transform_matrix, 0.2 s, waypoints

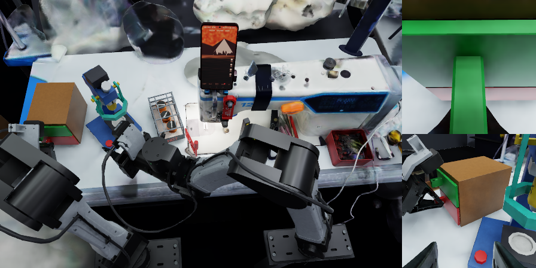R 258 256 131, 56 81 -18, 82 -57 0, 45. L 311 464 40, 76 -4 -64, -5 -100 1, 15. Camera -105 65 826, 47 -4 -88, -8 -100 0
right matrix: 0.101 0.825 0.556 0.258 0.153 -0.566 0.811 0.256 0.983 0.003 -0.183 0.131; gripper: 0.045
left matrix: 0.643 -0.054 0.764 0.311 -0.030 -0.999 -0.045 0.464 0.765 0.006 -0.644 0.040; gripper: 0.015

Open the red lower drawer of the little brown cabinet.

right matrix: 0.101 0.825 0.556 0.258 0.153 -0.565 0.811 0.256 0.983 0.004 -0.183 0.131; gripper: 0.046
left matrix: 0.643 -0.054 0.764 0.311 -0.030 -0.999 -0.045 0.463 0.765 0.006 -0.644 0.040; gripper: 0.010
